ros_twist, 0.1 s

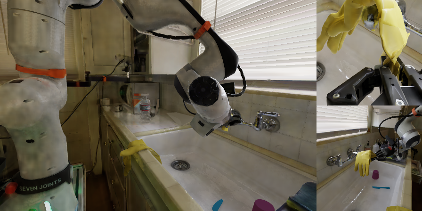R 610 -56 322, 74 47 -48, 61 -77 18, 12. Camera 108 -502 518, 42 89 -19, 91 -42 0

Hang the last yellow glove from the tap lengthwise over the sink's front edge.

twist: {linear: {x: -0.141, y: 0.037, z: 0.154}, angular: {x: -0.04, y: 0.02, z: 0.63}}
gripper: {position: 0.000}
